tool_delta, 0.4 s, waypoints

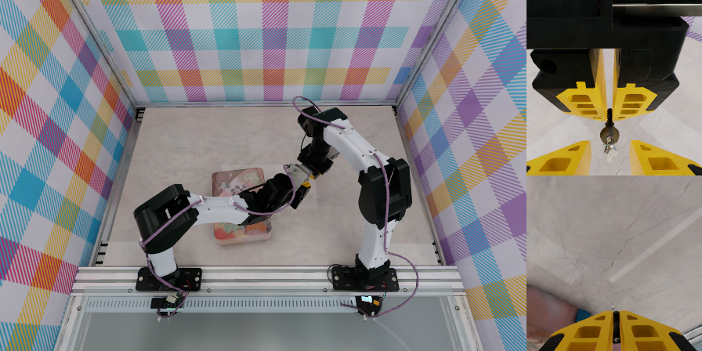R 145 817 475, -8 99 -9, 70 -1 -71, 4. L 115 813 445, 65 41 64, 70 0 -71, 25. Camera 959, -1 87 50, 100 1 0

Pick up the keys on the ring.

R500500500500500500496 L501499516500500500499
